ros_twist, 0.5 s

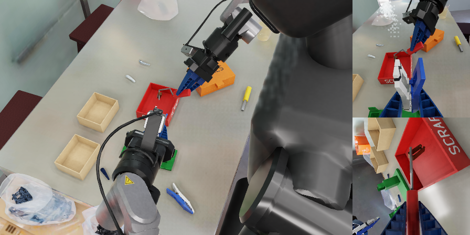R 329 -223 88, 41 71 -57, -41 -42 -81, 16. L 316 -33 165, 13 -92 -37, -99 -10 -9, 19. Camera 85 414 937, 22 -53 -82, -92 -38 0

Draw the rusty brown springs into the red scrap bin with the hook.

right_twist: {linear: {x: -0.003, y: 0.012, z: -0.011}, angular: {x: -0.29, y: -0.13, z: -0.01}}
right_gripper: {position: 0.000}
left_twist: {linear: {x: -0.020, y: 0.005, z: -0.040}, angular: {x: -0.08, y: 0.11, z: -0.02}}
left_gripper: {position: 0.000}
